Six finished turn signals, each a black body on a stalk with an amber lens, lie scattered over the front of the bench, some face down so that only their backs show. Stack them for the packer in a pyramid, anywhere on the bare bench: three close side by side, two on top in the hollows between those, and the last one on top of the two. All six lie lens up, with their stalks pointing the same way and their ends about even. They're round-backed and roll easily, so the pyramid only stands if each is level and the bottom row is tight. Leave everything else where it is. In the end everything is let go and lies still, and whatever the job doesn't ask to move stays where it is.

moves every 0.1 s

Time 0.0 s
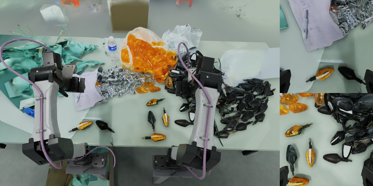C555 R558651362503588548600497498090 L419652366501589546600500499090

R498507501498500501464
R496514502496499501464
R491533505491499502481
R486547509486498503500
R482561513482498504500
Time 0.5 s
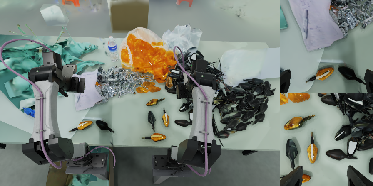C555 R555662362500593537600499502054 L419652366501589546600500499090

R482567515481499504500
R481569515480500502500
R481569515481501501500
R481567515481501499500
R482567514481501499500
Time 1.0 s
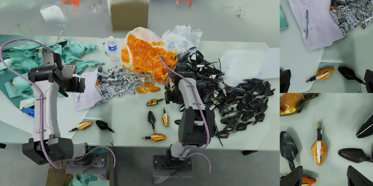C555 R546691367497600507600503506054 L419652366501589546600500499090

R484558512484501498500
R486551509486502497500
R491535504490502497500
R494524502492502498500
R498511501496502498500
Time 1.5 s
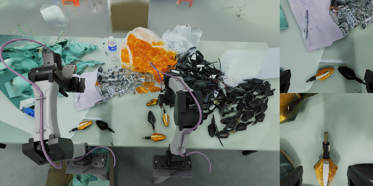C555 R541709371499600492600501506054 L419652366501589546600500499090

R499503500497502499500
hold
hold
hold
hold
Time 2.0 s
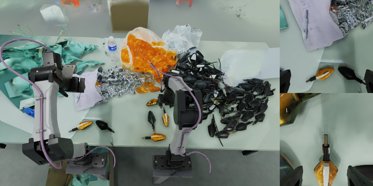C555 R541709371500600492600501505054 L419652366501589546600500499090

R500499498
R500500496
R500500496
R500500497
hold
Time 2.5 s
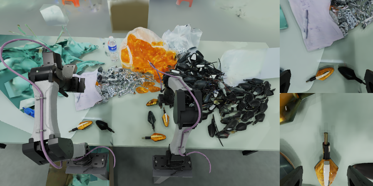C555 R541709370500599490600500504054 L419652366501589546600500499090

hold
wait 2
R500506499
R501512496501499500500
R501525495
R501537493
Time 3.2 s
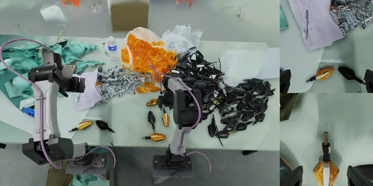C555 R541713369500599489600500504054 L419652366501589546600500499089

R501535498
R501531502
R500520506504499500500
R500514505504499500500
R501508503
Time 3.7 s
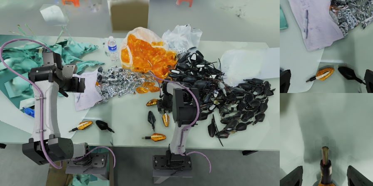C555 R541721369500599490600500504054 L419652366501589546600500499089

R501507500
R500506498
R500505497
R500505496
R501505496
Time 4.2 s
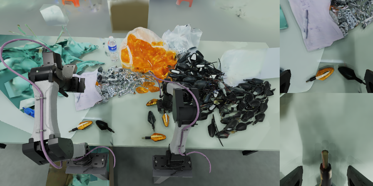C555 R541722369500600491600500504054 L419652366501589546600500499089

R500504497
hold
hold
hold
hold
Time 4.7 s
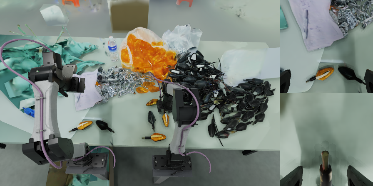C555 R541723369500600491600500505054 L419652366501589546600500499089

hold
R500500499499500500460 L498507497498504502464
R500500500499500500460 L496513494496508503464
R500500500499500500465 L491532485492519507480
R500499500500500500485 L486546478489529509500
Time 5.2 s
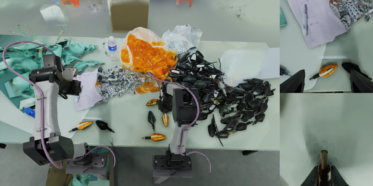C555 R541723368501600491600500505013 L417656364501591542600502493054

R500499500500500500488 L484557472488538509500
R500499500500500500488 L485558472490545507500
R500492500500500500488 L485559472494549504500
R500485500 L486560473496551501500
R497474500500497500490 L486562474500551497500
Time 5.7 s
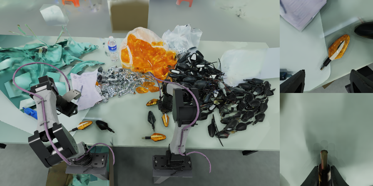C555 R541722368501599489600500506013 L408685348512598518584500446054

R494465501501493500490 L486564475503551494500
R481461500502480500490 L487559478506546492500
R471460497503468501490 L490551482509542491500
R463465495503457501490 L495534491511533493500
R460471493503451501490 L498523495511525494500
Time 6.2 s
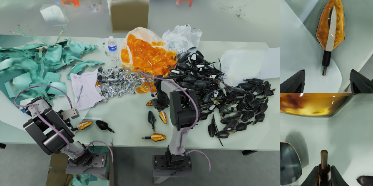C555 R531713367503599490592501538013 L402707339527596511553495415054

R460476494502448500490 L503510500509516495500
R460479495503447501490 L506503501506510496500
R460481497503446501490 L509500500503506495500
R460483497503446501490 L510500499502503495500
R459485498503446500490 L510500498501502494500
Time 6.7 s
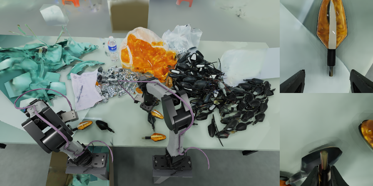C555 R513709364507600495546501589013 L400709339528595514543500410054

R458487498503446500490 L511500498501501494500
R458492497502446500490 L509500497500500495500
R458496497501446499490 L508500496499500496500
R457499497500446498490 L505499496499500497500
R455500498501445498490 L503499497
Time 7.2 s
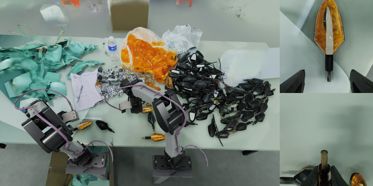C555 R495708361508600501478501598013 L402709339532594514542500409054

R454501498501446498490 L502499498
R454503498501446498490
R458505499502451498490
R462507500502455498490
R473511502502467499490
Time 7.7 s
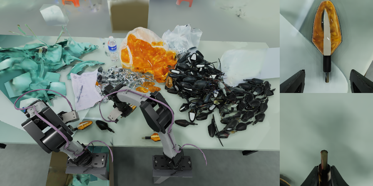C555 R478711358509599506425503566013 L403709339533593514542499409054

R480513505502476500490
R490514506502487500490
R494513506502493501490
R496509505502497501490
R498505503
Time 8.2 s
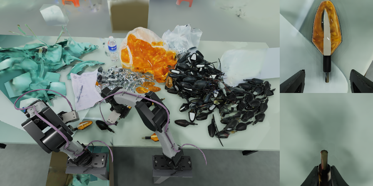C555 R474716359508599508416503554013 L403709339533593514542499409054

R499503502
hold
hold
hold
R501502500
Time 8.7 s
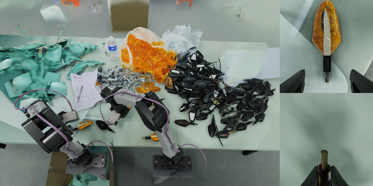C555 R474717360508599508415502553013 L403709339533593514542499409054

hold
hold
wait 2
R500505499 L499507500
R500510499 L499513501
R500513499 L499527501499499500500
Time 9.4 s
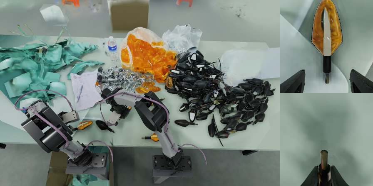C555 R474719359508599508415503553013 L403711338533593514542498409054

R499513500 L499537501
R498510501 L497536502
R497507502 L495530504502499503500
R497505501 L492519506503499504500
R498503501 L493513505502499504500
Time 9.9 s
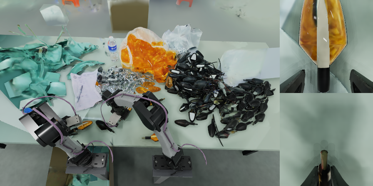C555 R474723359508599508415503553013 L404722338534593513542497409054

R498501500 L495508504502499503500
L497506502
L499504500
L499503500
L500503499
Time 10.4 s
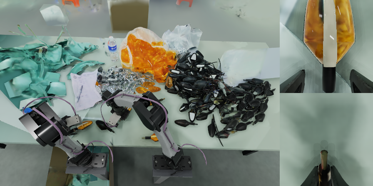C555 R474723359508599508415502553013 L403723339532594514542499409054

L500503499
L500503499
hold
hold
hold
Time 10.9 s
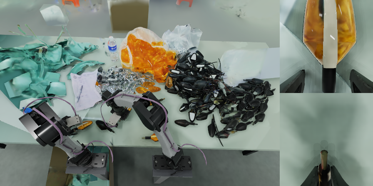C555 R474723359508599508415502553013 L403723339532594515543499410054

hold
hold
hold
R500500501500500500518 L500500500499500499460
R500500501501500500518 L500500499499500499460
R500492500501500500515 L501500499499500499464
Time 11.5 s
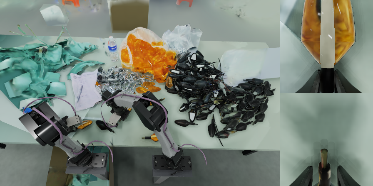C555 R474723359508599509415502553030 L402723339532594515543500410016

R499483500 L501500498499500500484
R501472499500503501540 L501500498499500500485
R503461499501506502540 L501500498499500500485
R514457498502521505532 L501492498499500500485
R524456497504534508511 L501485498
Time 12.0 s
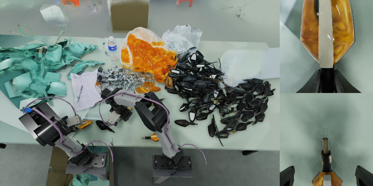C555 R475716359508599509420501560077 L403723338532594514543498410015

R533463496505547510506 L506471501498499500490
R541474496504555510500 L509458508499499502490
R540484496503559511500 L527454521499496505490
R536489497504560513500 L545457528497493507490
R533490499506561515500 L561468532497488506490
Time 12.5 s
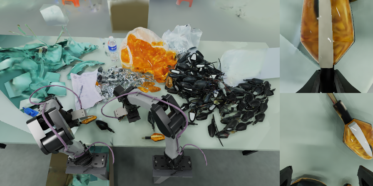C555 R491709357507599511474492596080 L414711344526596508540497408015

R531490500507562516500 L563476534499481506490
R529490502507562517500 L561483539503474505490
R527492503507562517500 L559486545507469503490
R527494503507562518500 L559490551512464499490
R527495503507562518500 L560491556515460496490
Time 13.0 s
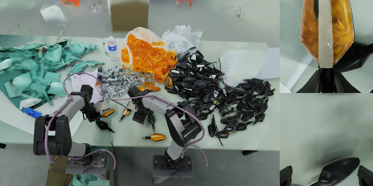C555 R506709355504599514548486587080 L441709353518598508557497418015

R527496503507562518500 L557496556516460492490
R527496504507562518500 L555499555516461489490
R523496505507556517500 L543501548516469489490
R519496506507550516500 L533504540515476489490
R511495507506537513500 L522505531513484491490
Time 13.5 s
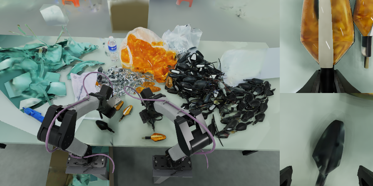C555 R518710354502598517593492535080 L457715362517596521581499442015

R507495507506527511500 L515506523511490493490
R501494507505517508500 L511499521510495495490
R499494505505510506500 L510493521510497496490
R497493506505506505500 L509489520510499496490
R498493505504503504500 L508489519510500496490
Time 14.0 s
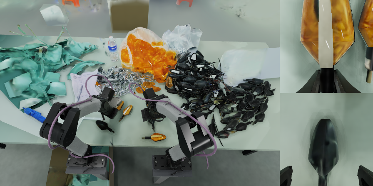C555 R520710355501598519598496518080 L458718363517596523585498447015

R498493505504502504500 L508489518509500496490
R498494505504502504500 L508490517509500496490
R498494504504502503500 L507490515508500497490
R499497503502501502500 L505492512506500498490
L504493508504500498490
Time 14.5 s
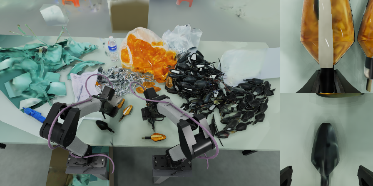C555 R519709356498597522599499516080 L460717367519594529585499447015

L502494505503500499490
L501495503
L501496502
L501498501
hold
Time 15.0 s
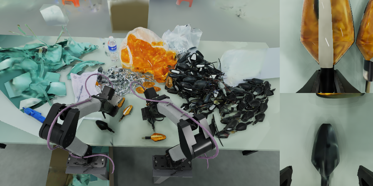C555 R519709356497597522599499516080 L460716368519593531585500447015

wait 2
R500507499 L500505498501501501490
R500512498500501499500 L501510496502501502490
R500525497500502499500 L501517495
R500534498 L499523494
R500534500 L497521496
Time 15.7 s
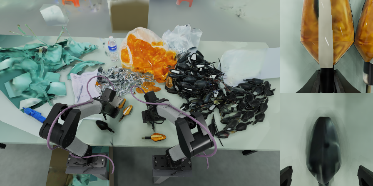C555 R520715354498598521599499515080 L461718367519592533584502446015

R498527504 L497519498
R496515508504501501500 L497515497
R496509508504501501500 L497512496
R498505506 L497511495497500502490
R498503503 L496512494497500502490
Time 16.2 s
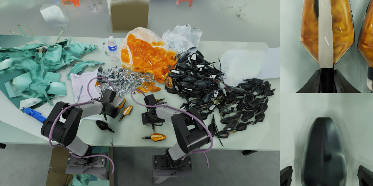C555 R520722355497597522599500514080 L462720368520592535584502446015

R499503501 L496512493496500502490
R500503500 L497511493497500502490
R500503499 L497510493497500502490
R500503499 L497507495
R500502499 L499503498
